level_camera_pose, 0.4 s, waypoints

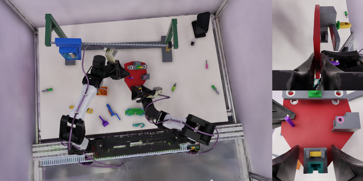R 19 1243 257, -29 7 95, 80 56 20, 61. L -39 1207 325, 78 50 38, 61 -75 -26, 8. Camera 1391, 1 98 19, 100 -1 0
R505811314471507595580556520061 L490802331578550538561425474008

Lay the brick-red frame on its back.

R505811314470507595580556521060 L490802331578550537561425474000
